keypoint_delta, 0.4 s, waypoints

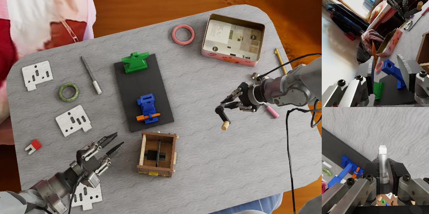R 198 1115 394, -56 82 8, 56 45 -69, 14. L -122 1034 258, 74 8 67, 41 74 -53, 31. Camera 1254, 0 95 33, 100 0 0

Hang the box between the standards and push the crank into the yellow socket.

R463498495462452513431441527 L570488503479498528445522536
